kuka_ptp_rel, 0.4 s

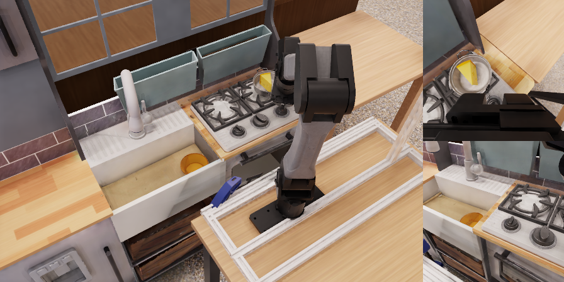R joints -32 86 45 -13 7 10, 273 -189 28, 42 -41 -81, -71 -71 -1, 6. Camera -318 420 812, 56 -34 -75, -52 -85 0

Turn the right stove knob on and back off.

PTP_REL {A1 -6.05, A2 2.66, A3 3.28, A4 -5.30, A5 -17.87, A6 -25.41}
GRIP(0.0)
